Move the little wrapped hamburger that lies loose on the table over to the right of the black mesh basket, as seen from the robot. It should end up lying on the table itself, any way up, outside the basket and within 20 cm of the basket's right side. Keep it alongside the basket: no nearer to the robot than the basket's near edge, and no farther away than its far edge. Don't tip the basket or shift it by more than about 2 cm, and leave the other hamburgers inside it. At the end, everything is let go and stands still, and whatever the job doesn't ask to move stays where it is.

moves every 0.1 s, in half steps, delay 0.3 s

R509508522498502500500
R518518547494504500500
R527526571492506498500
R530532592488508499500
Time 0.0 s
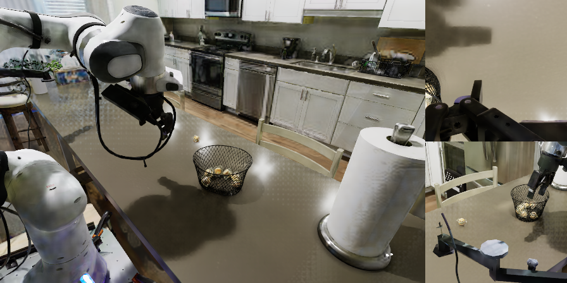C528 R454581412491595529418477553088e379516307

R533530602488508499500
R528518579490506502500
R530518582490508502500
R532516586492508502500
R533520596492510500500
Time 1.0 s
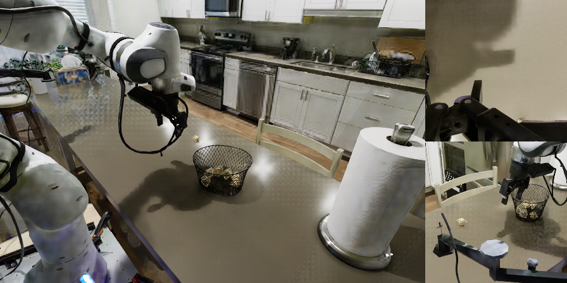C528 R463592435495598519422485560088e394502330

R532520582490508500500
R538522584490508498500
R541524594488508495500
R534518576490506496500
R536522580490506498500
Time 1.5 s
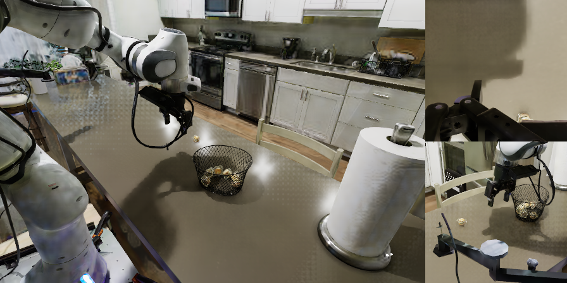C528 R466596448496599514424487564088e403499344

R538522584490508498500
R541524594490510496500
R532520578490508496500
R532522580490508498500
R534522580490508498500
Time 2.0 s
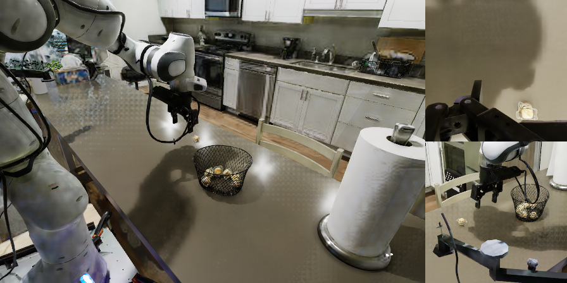C528 R472601463498600508427493568088e413500359

R534520580488508497500
R531518572488506497500
R527516563490506500500
R523512555492504500500
R520508545492504500500
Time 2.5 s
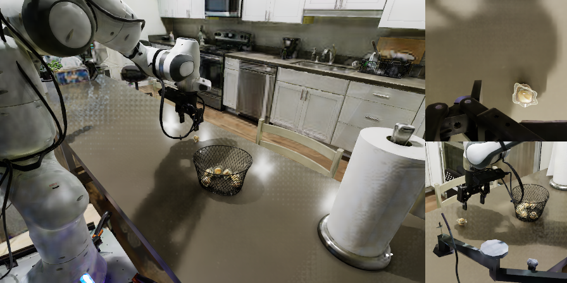C528 R476606474499600504429497570088e421503370

R516504537494504498500
R515502531494504498500
R513500527494502498500
R511498523494502500500
R511498523
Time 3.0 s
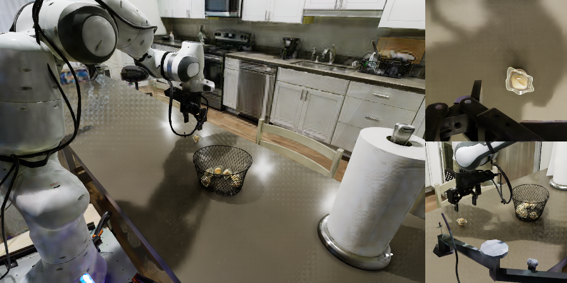C528 R479609482499600502430498571088e426507378

R511500523
R509498516
R505498512
R504496506
R504494504
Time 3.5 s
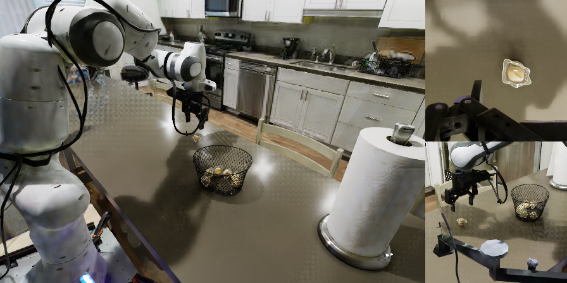C528 R481610485499600502430498572088e428509381

R504492502
R504492502
R502494504
R502498504
hold
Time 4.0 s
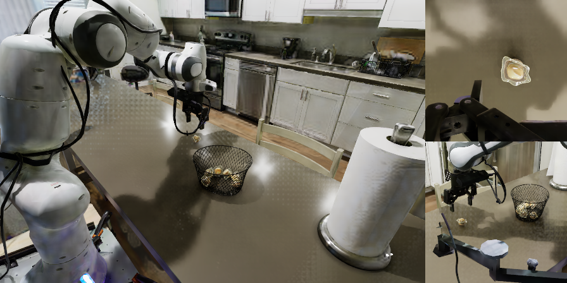C528 R481610486499600501430499572088e428510382

hold
hold
hold
hold
hold
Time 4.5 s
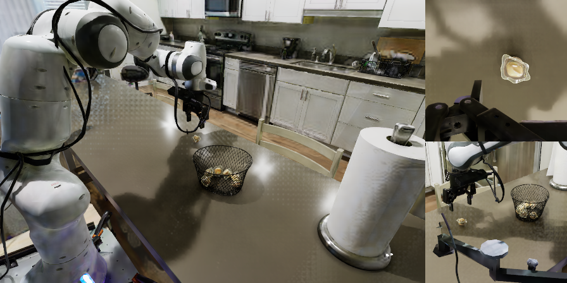C528 R481610486500600500431500572088e429511384

R502514498
R504530498
R508556500500500498482
R510576502500500498482
R510584502502502498485
R508584502504502498495
R506566500
R504550498
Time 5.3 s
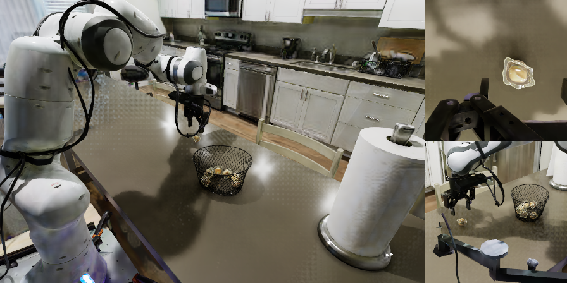C528 R482618487499600498431501572070e431512386

R504528496504500496460
R502514496504500496460
R502504496504500496460
R502502496504500498460
R502502496504500498460
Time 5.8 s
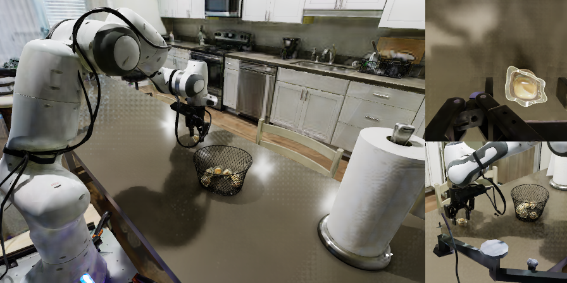C528 R482627487499600498431501572052e433515389

R500502494502500498462
R498500494502500498472
R496500494502500500477
R496500494500500500477
R496500494500500500477
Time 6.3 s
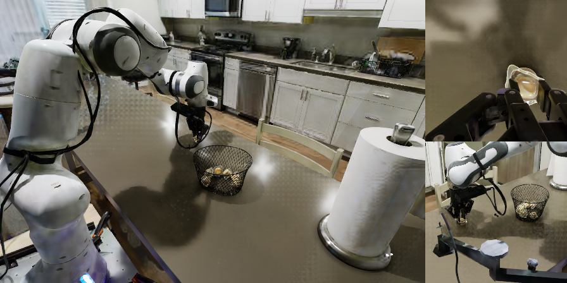C528 R483627487500600499431500572023e433515389

R496500496
hold
hold
hold
R500484502
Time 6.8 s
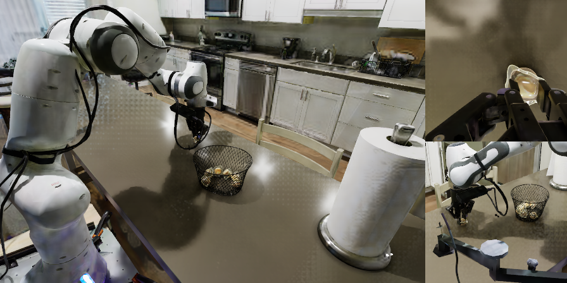C528 R483627486500600500431501572023e432514388

R500470502
R502432498
R502400494
R509368478
R518350469
R513386475
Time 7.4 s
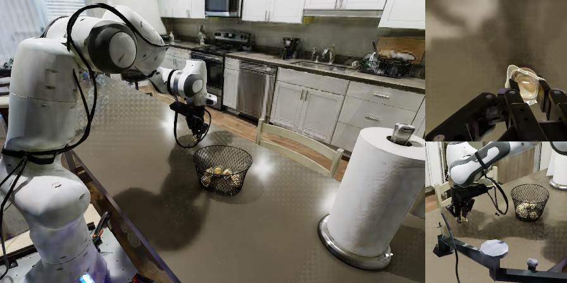C528 R483620486501600500431501573023e430512385

R509430486
R502472496498496506490
R502496504498496506490
R502502506498496506490
R502500508500496506490
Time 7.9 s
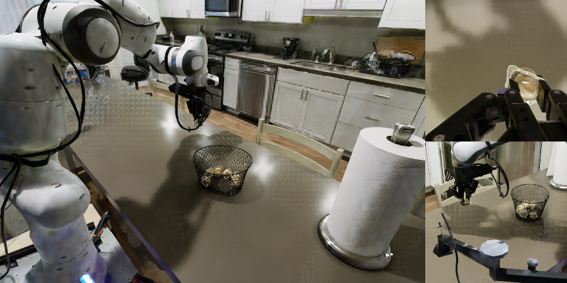C528 R485603482503600500432502574023e427508379

R504500508500496506490
R506498508
R506498508
R502498508
R498498506
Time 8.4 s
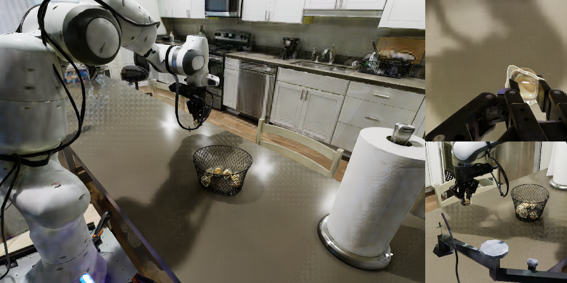C528 R485604481500600500431500572023e427508380

R498498502
R498498500
hold
hold
hold
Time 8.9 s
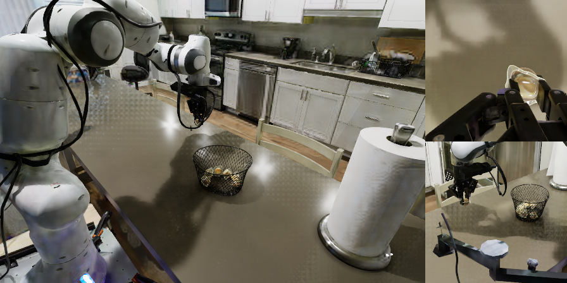C528 R485604483500600500431500572023e428508380

R507484482
R516468467
R531444437
R542426414
R545426402
R541438398
R533452399
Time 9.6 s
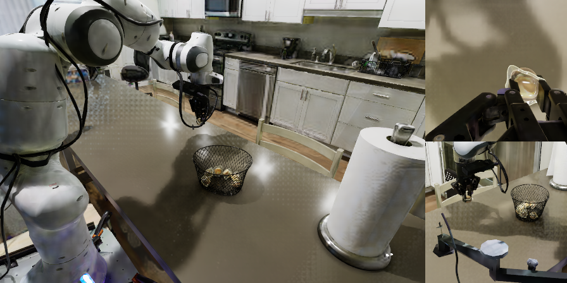C528 R489599477499600499431500572023e428507377

R529470399
R529480399
R529486399
R516492425
R516496425
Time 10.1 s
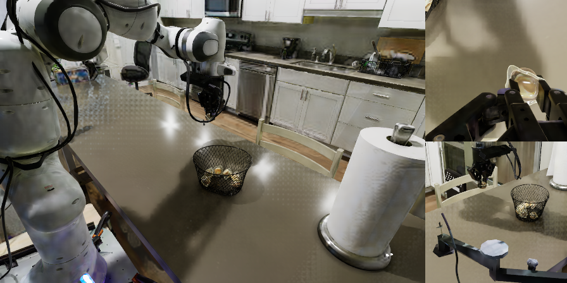C528 R500589461499600499431500572023e425504369

R518500421
R526502409
R520502427
R522500425
R522500423
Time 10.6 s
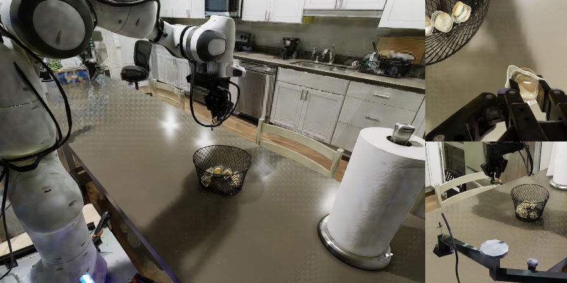C528 R506588448499600499431500572023e423502364

R528500413
R519502431
R522502427
R524502425
R530502413
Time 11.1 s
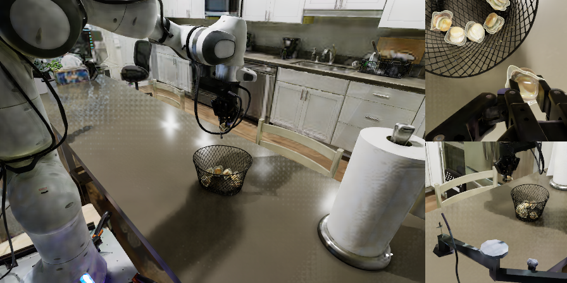C528 R513587434498600499431500573023e422501360

R521502431
R523502429
R526502427
R534502416
R525502433502500494490
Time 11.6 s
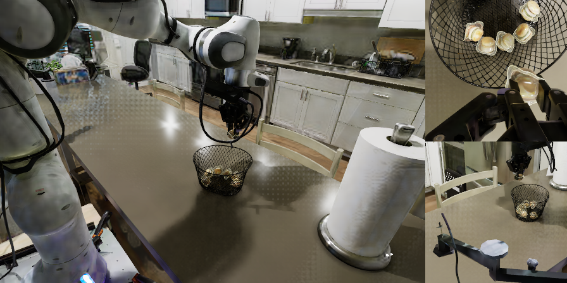C528 R519587423498600499431499573023e422501357

R527502429500500494490
R528502427500498494490
R534502416500498494490
R527502431500498494490
R530502427500498494490
